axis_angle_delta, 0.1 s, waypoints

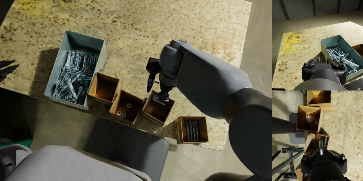R 366 -98 156, -13 0 -99, 99 6 -13, 12. L 289 465 231, 76 -27 -60, -35 -94 -1, 26. Camera 138 -72 1000, 25 9 -96, 33 -95 0

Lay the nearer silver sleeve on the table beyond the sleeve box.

right position: 2.4 -0.7 1.2; rotation: 0.10 -0.22 0.97 4.6; gripper: 0.0
left position: 0.0 0.0 0.0; rotation: 0.42 -0.06 -0.91 0.2; gripper: 2.5
